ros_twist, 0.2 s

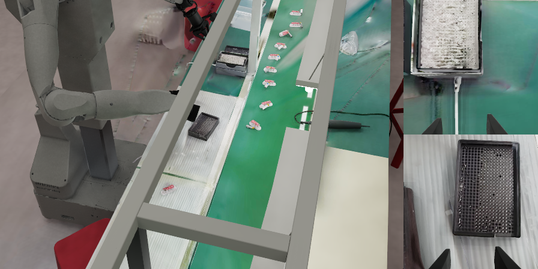R 544 -156 133, 9 56 -82, 99 -16 0, 32. L 486 356 181, 54 -1 -84, -2 -100 0, 32. Base. Head 0 58. Camera 974 -1658 1517, -18 70 -69, 97 25 0

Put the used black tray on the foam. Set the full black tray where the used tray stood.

right_twist: {linear: {x: 0.000, y: 0.000, z: 0.000}, angular: {x: 0.00, y: 0.00, z: 0.00}}
right_gripper: {position: 0.032}
left_twist: {linear: {x: 0.000, y: 0.000, z: 0.000}, angular: {x: 0.00, y: 0.00, z: 0.00}}
left_gripper: {position: 0.031}
cmd_vel: {linear: {x: 0.052, y: 0.006}, angular: {z: 0.00}}
head: {pan: 0.00, tilt: 0.00}
